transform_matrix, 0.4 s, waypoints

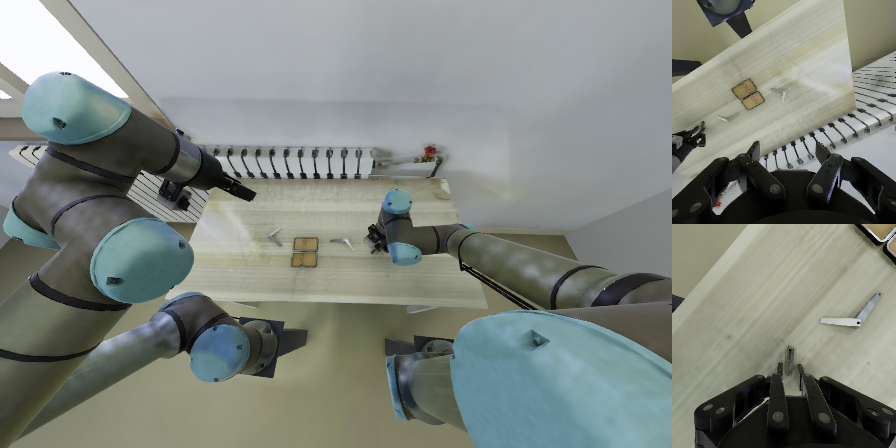R 388 -109 28, -1 2 -100, 72 69 1, 24. L 381 311 376, 40 -3 -92, 41 90 15, 88. Camera 79 9 770, 47 8 -88, 9 -99 -4
right matrix: -0.693 0.721 -0.006 0.388 0.721 0.692 0.019 -0.109 0.017 0.009 -1.000 0.028; gripper: 0.024
left matrix: -0.820 0.408 0.402 0.381 0.435 0.900 -0.026 0.311 -0.372 0.153 -0.915 0.376; gripper: 0.088

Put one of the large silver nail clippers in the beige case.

right matrix: -0.962 0.271 -0.027 0.403 0.259 0.942 0.214 -0.110 0.083 0.199 -0.976 0.048; gripper: 0.000
left matrix: -0.450 0.840 0.304 0.389 0.879 0.477 -0.018 0.246 -0.160 0.259 -0.952 0.289
